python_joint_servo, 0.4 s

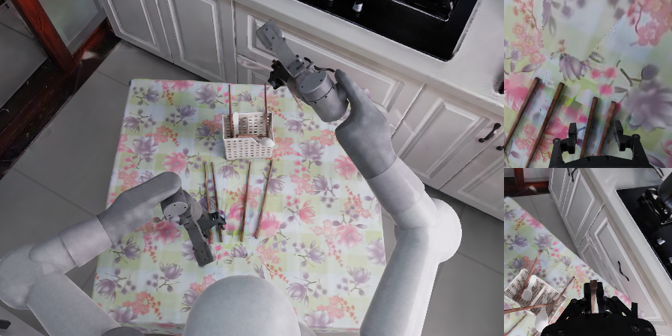R joints 93 24 -64 -71 60 68 4, 661 -50 411, 73 30 -62, 59 -74 33, 7. L joints -73 49 89 -103 5 -16 -68, 353 114 63, -7 -31 -95, -40 88 -26, 47. Camera 39 1 1243, 40 0 -92, 2 -100 1
right.servo_j([1.619, 0.427, -1.116, -1.246, 1.043, 1.183, 0.065])
right.gripper.move(0.007)
left.servo_j([-1.273, 0.853, 1.561, -1.798, 0.080, -0.284, -1.179])
left.gripper.move(0.047)

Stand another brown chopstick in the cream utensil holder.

right.servo_j([1.548, 0.322, -0.963, -1.227, 1.700, 1.166, -0.799])
right.gripper.move(0.000)
left.servo_j([-1.372, 0.757, 1.676, -1.871, 0.196, -0.198, -1.248])
